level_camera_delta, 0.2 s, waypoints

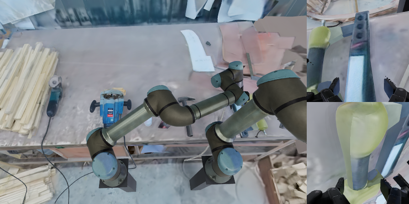R 688 1006 554, -42 70 58, -88 -47 -8, 68. L 542 1015 587, 27 88 -40, -96 27 -5, 80. Camera 1080, -2 85 53, 100 3 0

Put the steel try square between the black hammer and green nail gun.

R508470489500500500497 L492474513500500500499
